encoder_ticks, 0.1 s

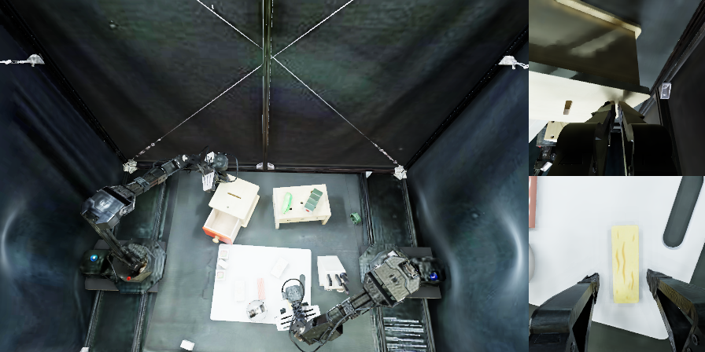R joints 33 21 19 -28 59 125, -135 -113 19, 40 13 -91, 28 -96 -2, 47. L joints 60 9 21 -52 45 90, 322 144 120, 2 -68 -73, 100 3 0, 0. Camera -206 -7 1256, 44 1 -90, 2 -100 1
2425,2291,2264,1726,2722,3469,47,2730,2153,2289,1459,2562,3077,0

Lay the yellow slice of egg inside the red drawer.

2414,2296,2269,1727,2716,3466,44,2726,2162,2293,1468,2564,3073,0
